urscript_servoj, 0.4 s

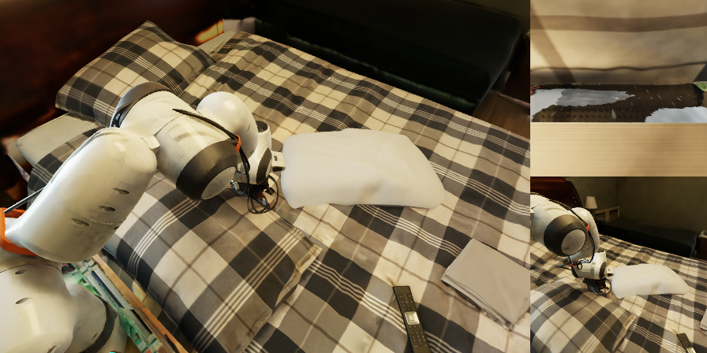R joints -13 54 18 -105 -35 154 26, 606 71 300, -1 0 -100, -5 100 0, 0. Camera 117 -393 1230, 48 42 -77, 66 -75 0
servoj([-0.2295, 0.9378, 0.3153, -1.8251, -0.6032, 2.6843, 0.4551])
rq_move(255)

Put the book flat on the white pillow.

servoj([-0.3039, 0.7933, 0.4203, -1.8643, -0.5488, 2.5576, 0.4111])
